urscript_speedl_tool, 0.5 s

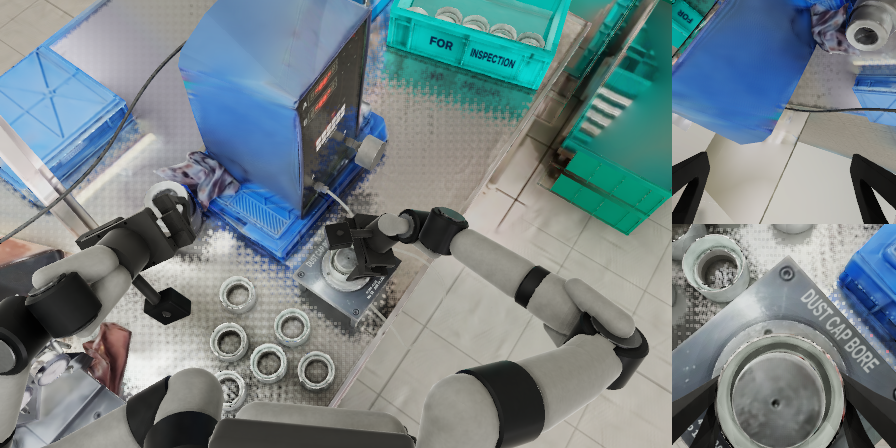R 28 1002 414, -56 82 -14, -24 -1 97, 70. L -235 669 336, 10 62 78, -88 42 -22, 89. Camera 1115, 1 90 44, 100 -1 0

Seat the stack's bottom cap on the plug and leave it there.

speedl(in_tool([0.025, -0.001, -0.056, 0.00, -0.01, 0.00]), a=5) # right
rq_move(0) # right
speedl(in_tool([0.000, 0.000, 0.000, 0.00, 0.00, 0.00]), a=5) # left
rq_move(4) # left
